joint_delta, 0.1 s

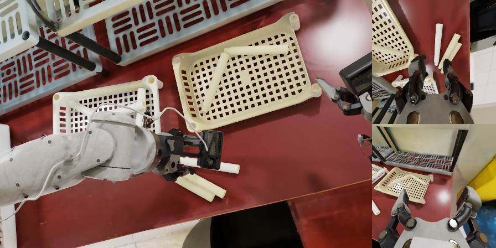R joints -119 -80 124 -124 -62 -36 22, 357 -355 201, 93 24 -28, 26 -97 2, 120. L joints 10 -69 13 -101 29 -24 -59, 284 -12 95, -7 -21 -98, -94 33 -1, 40. Camera 169 -267 857, 23 30 -93, -22 -91 -35

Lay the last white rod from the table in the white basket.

L512496505509520481528501
